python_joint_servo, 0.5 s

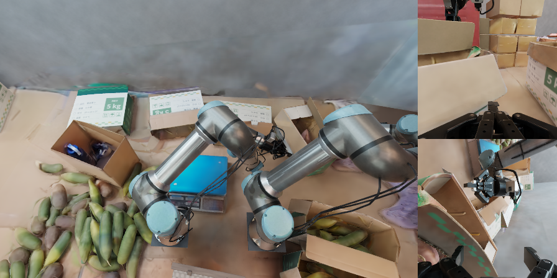R joints 22 -55 80 -61 -51 -65, 463 -552 357, 35 82 -46, 18 42 89, 88. L joints 41 -28 97 -218 -144 -154, 393 -374 203, -29 -90 -31, -95 30 1, 0. Camera -160 30 1272, 51 3 -86, 4 -100 -1
right.servo_j([0.386, -0.968, 1.390, -1.059, -0.894, -1.133])
right.gripper.move(0.088)
left.servo_j([0.709, -0.481, 1.694, -3.804, -2.514, -2.684])
left.gripper.move(0.000)

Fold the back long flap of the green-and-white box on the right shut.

right.servo_j([0.423, -1.084, 1.588, -1.352, -0.949, -0.985])
